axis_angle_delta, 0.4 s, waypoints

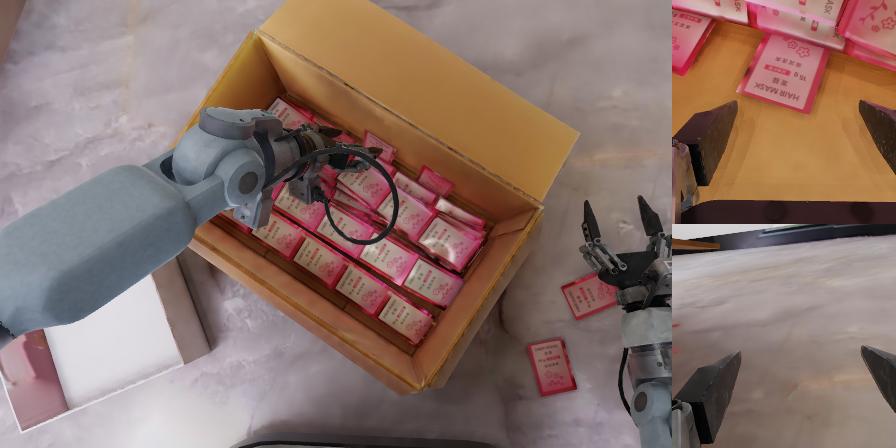R 406 -346 122, 96 12 -23, 10 -99 -10, 79. L 505 26 106, 30 -50 -81, 47 82 -33, 78. Camera 302 -1 871, 10 8 -99, 1 -100 -8

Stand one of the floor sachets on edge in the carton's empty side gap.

right position: -4.0 -0.8 -1.3; rotation: 0.76 0.20 -0.62 24.0; gripper: 7.8
left position: -0.8 3.2 5.3; rotation: -0.82 0.28 0.50 22.2; gripper: 7.9
